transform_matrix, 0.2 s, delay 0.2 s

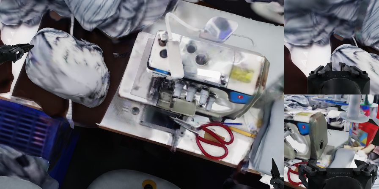R 309 -327 187, 80 25 -55, 29 -96 0, 102. L 445 538 24, 69 -31 -65, -5 -92 38, 21. Camera 120 33 1145, 24 8 -97, 30 -95 0
right matrix: 0.523 0.293 0.800 0.309 0.160 -0.956 0.246 -0.327 0.837 -0.001 -0.547 0.187; gripper: 0.102
left matrix: 0.721 -0.053 0.691 0.445 0.228 -0.924 -0.308 0.538 0.655 0.380 -0.654 0.024; gripper: 0.021

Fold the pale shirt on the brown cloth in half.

left matrix: 0.721 -0.052 0.691 0.444 0.227 -0.925 -0.307 0.542 0.655 0.378 -0.655 0.024; gripper: 0.000
